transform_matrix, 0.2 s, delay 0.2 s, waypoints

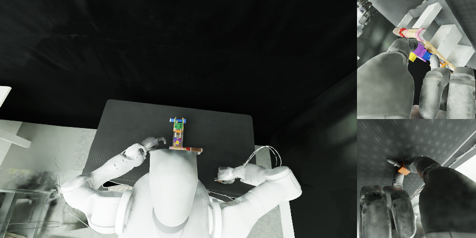R 202 -304 7, -17 5 -98, -33 -94 1, 9, tips -38 -88 191, -36 -102 191, -21 -77 97, -3 -80 91, 17 -87 79. L 369 88 123, 1 -71 -70, 100 7 -5, 33, tips -45 80 195, -43 120 195, -20 80 100, 0 82 92, 19 85 84. Camera 52 -12 1242, 43 2 -90, 10 -99 2
right matrix: 0.929 -0.329 -0.172 0.202 -0.324 -0.944 0.054 -0.304 -0.180 0.005 -0.984 0.007; gripper: 0.009; thumb: -0.038 -0.088 0.191; index: -0.036 -0.102 0.191; middle: -0.021 -0.077 0.097; ring: -0.003 -0.080 0.091; little: 0.017 -0.087 0.079
left matrix: -0.084 0.996 0.015 0.369 0.700 0.069 -0.711 0.088 -0.710 -0.049 -0.703 0.123; gripper: 0.033; thumb: -0.045 0.080 0.195; index: -0.043 0.120 0.195; middle: -0.020 0.080 0.100; ring: 0.000 0.082 0.092; little: 0.019 0.085 0.084

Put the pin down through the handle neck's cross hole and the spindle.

right matrix: 0.878 -0.431 -0.207 0.224 -0.430 -0.901 0.054 -0.287 -0.210 0.042 -0.977 0.059; gripper: 0.000
left matrix: -0.230 0.973 -0.003 0.385 0.528 0.122 -0.840 0.050 -0.818 -0.195 -0.542 0.151; gripper: 0.025; thumb: -0.044 0.083 0.194; index: -0.042 0.116 0.194
